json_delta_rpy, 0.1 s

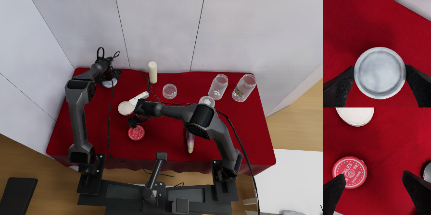R 235 86 105, 26 10 -96, 58 -81 7, 98. L 507 325 62, 26 16 -95, 50 -87 -1, 88. Camera -195 -33 976, 50 3 -87, 5 -100 0

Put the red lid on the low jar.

{"right": {"position": {"x": -9.3, "y": 7.1, "z": -9.7}, "rotation": {"roll": 0.0, "pitch": 1.2, "yaw": 4.1}, "grip": 1.00}, "left": {"position": {"x": -2.0, "y": 0.8, "z": 1.2}, "rotation": {"roll": -0.1, "pitch": 0.4, "yaw": -0.1}, "grip": 0.75}}
